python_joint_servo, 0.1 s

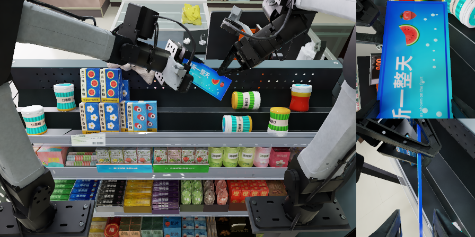R joints 4 89 75 -70 -47 -43, 278 -137 202, 3 73 -68, 78 -45 -44, 31. L joints -36 96 61 1 35 101, 315 -67 175, 21 -86 -46, -28 39 -88, 56. Camera -244 -3 551, 71 -3 -70, -3 -100 1
right.servo_j([0.070, 1.545, 1.316, -1.223, -0.817, -0.754])
right.gripper.move(0.031)
left.servo_j([-0.627, 1.680, 1.061, 0.026, 0.610, 1.760])
left.gripper.move(0.056)

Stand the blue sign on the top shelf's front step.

right.servo_j([0.092, 1.539, 1.285, -1.153, -0.812, -0.711])
right.gripper.move(0.030)
left.servo_j([-0.627, 1.680, 1.061, 0.025, 0.610, 1.760])
left.gripper.move(0.046)
